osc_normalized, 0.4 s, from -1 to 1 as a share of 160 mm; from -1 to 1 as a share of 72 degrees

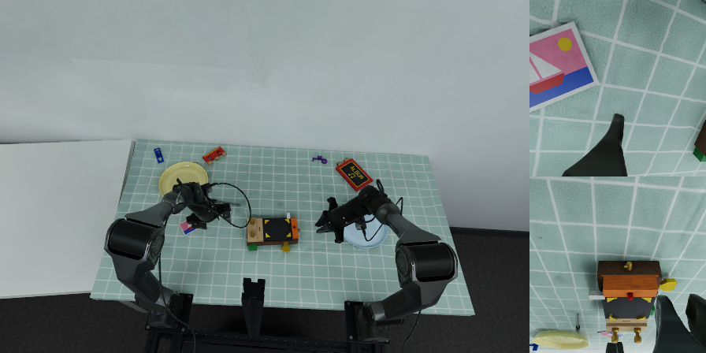R 251 -151 103, -6 49 -87, -99 -11 1, 15. L 267 190 60, 4 -26 -97, 26 -93 26, 79. Camera -141 30 1025, 53 1 -85, 6 -100 3

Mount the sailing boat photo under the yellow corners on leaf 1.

[0.000, 0.000, 0.000, 0.000, 0.000, 0.000, 0.68, 0.004, 0.135, -0.024, 0.058, -0.037, -0.217, -0.48]
